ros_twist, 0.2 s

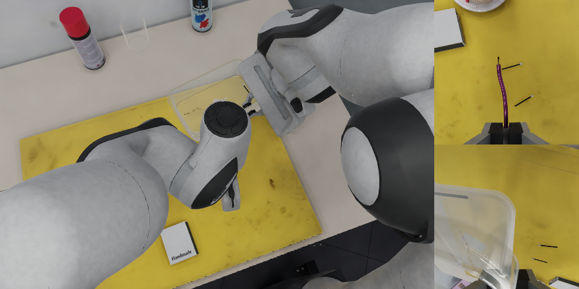R 483 -239 152, 6 67 -74, -96 -17 -24, 12. L 357 -124 144, 3 -1 -100, 98 -19 3, 5. Camera 118 -21 918, 37 -13 -92, -34 -94 0

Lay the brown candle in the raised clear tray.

right_twist: {linear: {x: 0.000, y: 0.000, z: 0.000}, angular: {x: 0.00, y: 0.00, z: 0.00}}
right_gripper: {position: 0.000}
left_twist: {linear: {x: 0.161, y: -0.036, z: 0.174}, angular: {x: 0.00, y: -0.02, z: 0.38}}
left_gripper: {position: 0.000}
